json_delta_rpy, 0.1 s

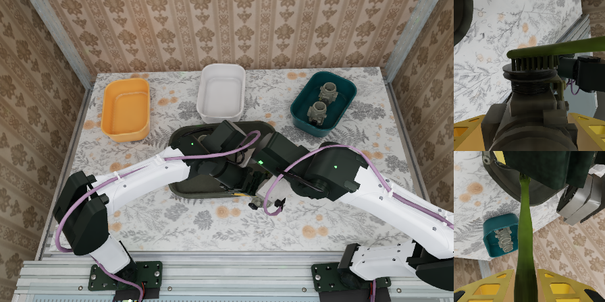R 209 -124 289, 65 4 -76, 42 82 40, 16. L 173 -60 176, -21 -69 -69, -35 -61 71, 59. Camera -154 -19 956, 50 4 -86, 1 -100 -5

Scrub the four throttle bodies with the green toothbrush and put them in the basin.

{"right": {"position": {"x": -2.1, "y": -3.9, "z": -1.1}, "rotation": {"roll": -0.7, "pitch": 0.5, "yaw": 0.0}, "grip": 0.00}, "left": {"grip": 0.19}}
